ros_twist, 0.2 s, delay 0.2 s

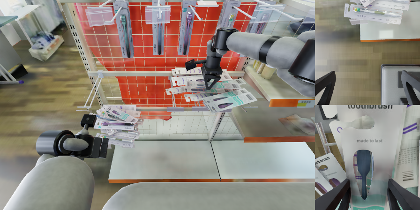R 614 -162 860, -13 1 -99, 99 -8 -13, 46. L 360 309 755, 44 8 -89, 0 -100 -9, 89. Base. Camera 64 59 1296, 70 0 -72, 0 -100 0

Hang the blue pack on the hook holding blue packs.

right_twist: {linear: {x: 0.000, y: 0.000, z: 0.000}, angular: {x: 0.00, y: 0.00, z: 0.00}}
right_gripper: {position: 0.044}
left_twist: {linear: {x: 0.000, y: 0.000, z: 0.000}, angular: {x: 0.00, y: 0.00, z: 0.00}}
left_gripper: {position: 0.089}
cmd_vel: {linear: {x: -0.048, y: -0.007}, angular: {z: 0.00}}
